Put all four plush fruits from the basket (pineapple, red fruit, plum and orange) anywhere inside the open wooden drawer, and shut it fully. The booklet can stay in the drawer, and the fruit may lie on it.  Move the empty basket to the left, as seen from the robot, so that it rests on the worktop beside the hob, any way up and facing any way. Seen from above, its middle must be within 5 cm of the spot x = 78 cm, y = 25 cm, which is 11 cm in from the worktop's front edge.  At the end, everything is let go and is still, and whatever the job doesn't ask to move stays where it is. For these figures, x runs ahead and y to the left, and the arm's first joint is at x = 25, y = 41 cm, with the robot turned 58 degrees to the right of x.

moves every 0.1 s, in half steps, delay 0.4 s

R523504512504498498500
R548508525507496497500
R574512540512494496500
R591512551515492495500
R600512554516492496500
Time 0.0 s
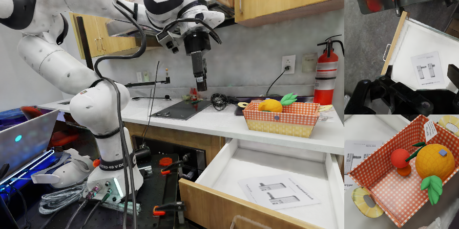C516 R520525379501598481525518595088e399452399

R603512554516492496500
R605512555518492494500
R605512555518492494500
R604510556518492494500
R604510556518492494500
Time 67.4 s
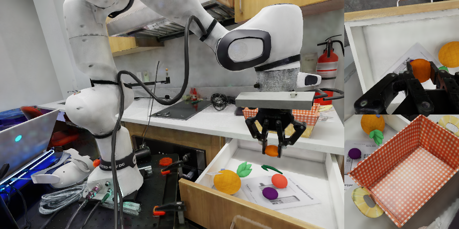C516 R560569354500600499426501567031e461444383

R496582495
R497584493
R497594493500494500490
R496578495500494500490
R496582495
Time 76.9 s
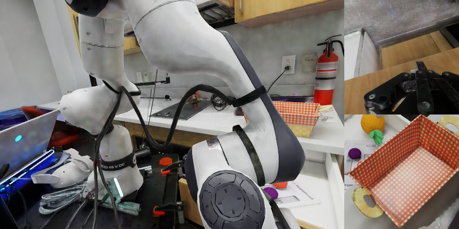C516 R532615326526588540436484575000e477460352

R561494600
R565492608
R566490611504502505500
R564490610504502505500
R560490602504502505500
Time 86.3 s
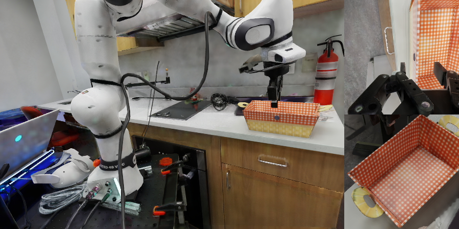C516 R594549409516597519563475574051e470446390

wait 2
R503522502
R506544506
R510566511
R513576513
R519576511
R517566510499502495500
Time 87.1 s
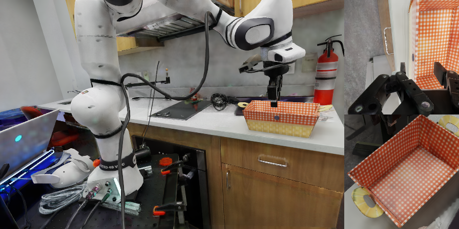C516 R594549410515597519563475574051e471447390

R514548508500502493500
R512538507500502493500
R509530508499502495500
R509528508499502495500
R507526507499502495500
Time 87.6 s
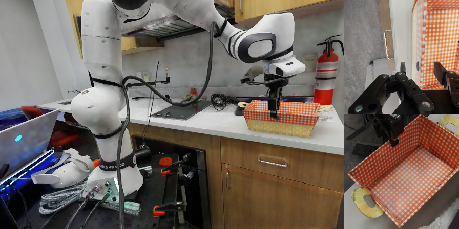C516 R596560411513597519563477574051e477449390

R509526508499502495500
R508526510499502495500
R508524510500502493500
R509522508500502493500
R507516507499502495500
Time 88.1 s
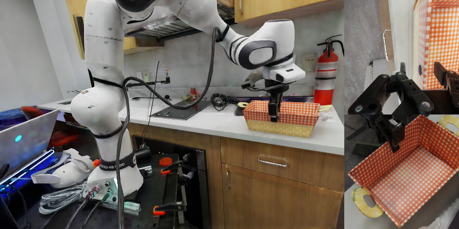C516 R596564412513597520563476574051e480451389

R504512505499502495500
R504508505499502495460
R504508505499502495460
R504508505499502495460
R502508504499502495462
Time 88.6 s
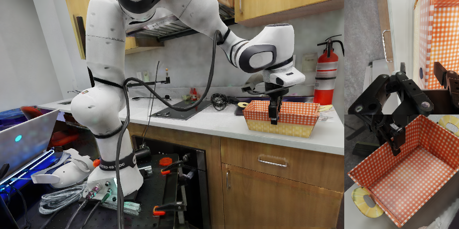C516 R597567413514597520563476574051e481452389

R502506501499502497471
R499504497498502499481
R500500496500502500491
R500500496500502500495
R500500496500502500495
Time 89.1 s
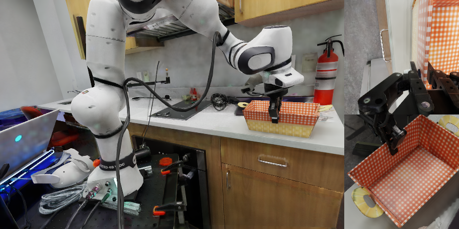C516 R598568414516597519562475574015e481452390

R499500497500502500495
hold
hold
hold
hold
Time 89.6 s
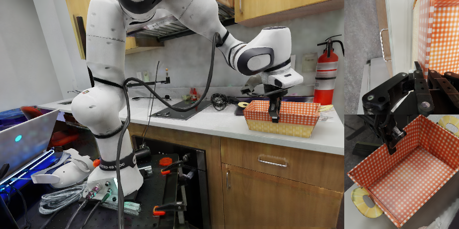C516 R598568413516597519562475574006e481452390

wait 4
R482478510
R465458519
R443450536
R426444549
R414446557
R428456545
R427468547
R426476549
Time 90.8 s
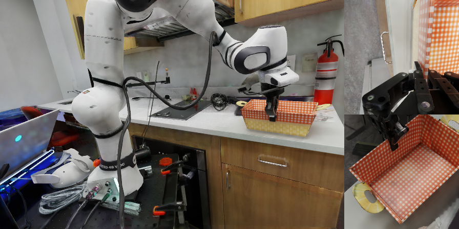C516 R594566415516597519563475574006e478450391

R421482557
R439482550
R438480551
R435480552
R429480560
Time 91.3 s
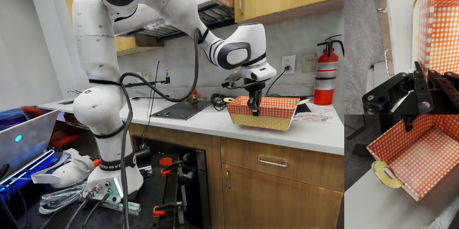C516 R581562424515597518563477574006e467445393

R442480549
R438478551
R437478553
R429478560
R444480550
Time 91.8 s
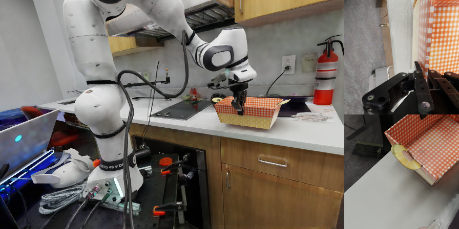C516 R569562433515597518563477574006e459443395

R440480552
R437482553
R435484556
R444482550
R455492543
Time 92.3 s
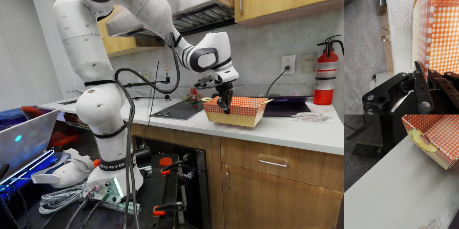C516 R558562442515597518563477574006e451442396

R466502533
R473508528
R480510525
R484506526
R490502524
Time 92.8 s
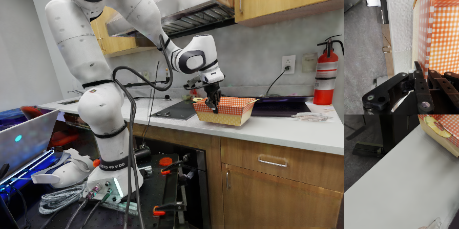C516 R547563450515597518563477574006e444441397

R495498523
R497498524
R497498524
R496500526
R496500526
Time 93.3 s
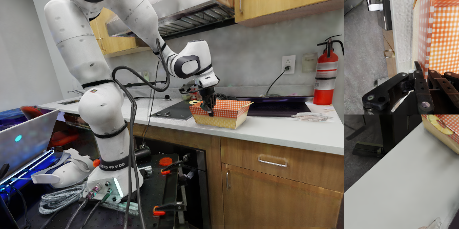C516 R542567452515597517563477574006e443441398

R497500524
R500498523503500499535
R501496522503498499535
R502496520503498499533
R503496518503498499524
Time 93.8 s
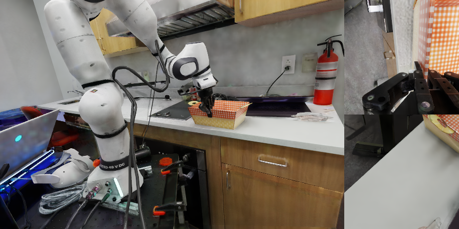C516 R541568453516597517563476574006e442441398

R504496516503498499514
R503496514503500499505
R505498510
R506498506
R506498501
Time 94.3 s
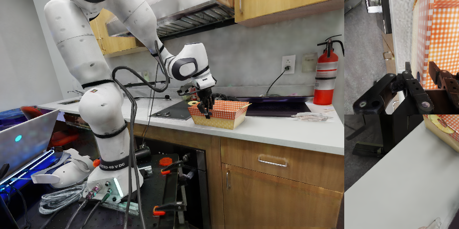C516 R540568455517597518563476574038e442441398

R507498500
R505500499
hold
hold
hold
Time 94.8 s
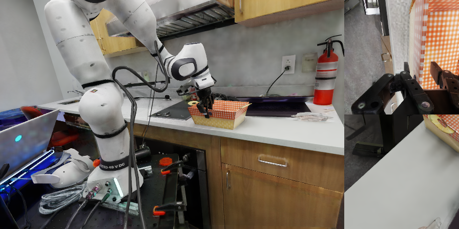C516 R540568456517597519563475574040e442441399

hold
hold
hold
R494470494
R488442488
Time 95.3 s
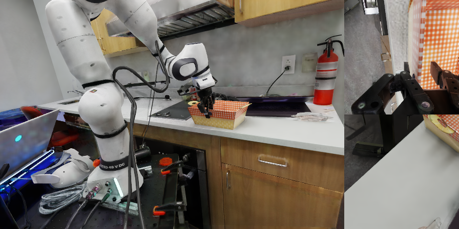C516 R541568456517597519563475573040e442441399

R480396479
R471358466
R472380469
R473418474
R475462483
R480492488
R481504489
R483504490
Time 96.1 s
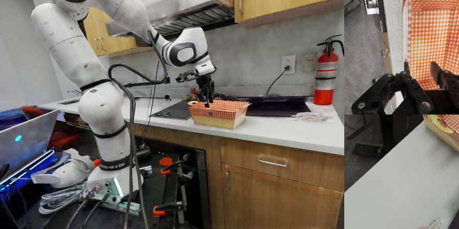C516 R540553455517597519563474574040e431441397

R486502492
R490496494
R492494498
R496494500
R497496501
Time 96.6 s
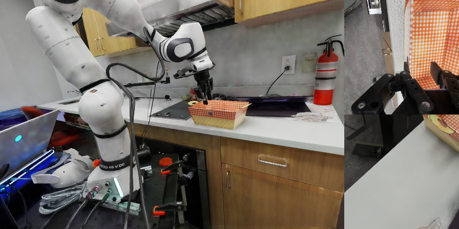C516 R538549453517597518563475574040e426442396

hold
hold
hold
hold
hold
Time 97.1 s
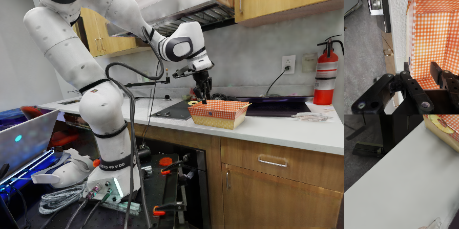C516 R537549453517597519562475574040e425442395

hold
hold
hold
hold
hold
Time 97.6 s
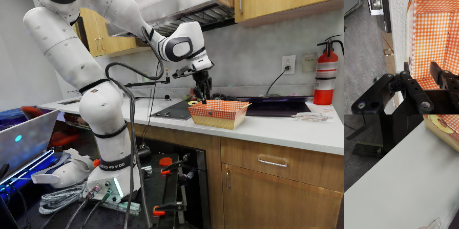C516 R537548452517597519562475574040e424442395

hold
hold
hold
hold
hold
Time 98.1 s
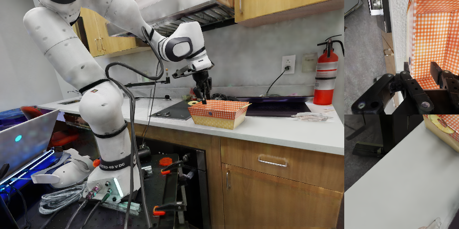C516 R537548452517597519562475574040e424442395

hold
hold
hold
hold
hold
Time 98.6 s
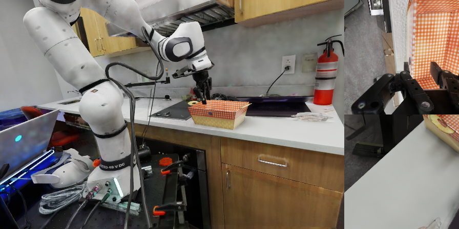C516 R537549452517597519562475574040e424442395

done
